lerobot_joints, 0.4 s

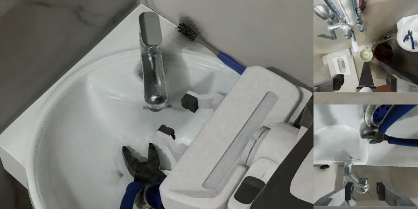R joints 69 72 -48 -142 -164 95 96, 526 -240 35, 95 28 -16, -29 96 0, 41. L joints 0 -39 -1 -159 0 119 45, 324 254 315, -1 2 -100, -3 -100 -2, 78. Camera 207 70 771, 40 -35 -85, -64 -77 1
{"right_j1.pos": 69.5, "right_j2.pos": 72.3, "right_j3.pos": -48.4, "right_j4.pos": -141.8, "right_j5.pos": -164.2, "right_j6.pos": 95.1, "right_j7.pos": 96.2, "right_grip.pos": 52, "left_j1.pos": -0.4, "left_j2.pos": -39.0, "left_j3.pos": -1.0, "left_j4.pos": -158.9, "left_j5.pos": 0.3, "left_j6.pos": 119.1, "left_j7.pos": 45.5, "left_grip.pos": 100}

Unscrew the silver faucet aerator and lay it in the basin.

{"right_j1.pos": 70.9, "right_j2.pos": 77.2, "right_j3.pos": -49.9, "right_j4.pos": -137.0, "right_j5.pos": -162.8, "right_j6.pos": 99.9, "right_j7.pos": 99.4, "right_grip.pos": 54, "left_j1.pos": -0.4, "left_j2.pos": -39.0, "left_j3.pos": -1.0, "left_j4.pos": -158.9, "left_j5.pos": 0.3, "left_j6.pos": 119.1, "left_j7.pos": 45.5, "left_grip.pos": 100}
